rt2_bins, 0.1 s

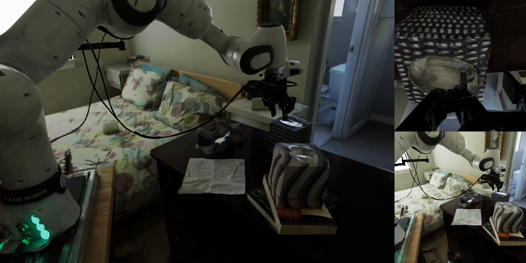R 774 241 141, 25 10 -96, -40 92 -1, 49. Camera 267 -551 525, 20 88 -44, 97 -25 -6

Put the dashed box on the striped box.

0 128 128 125 128 128 128 114
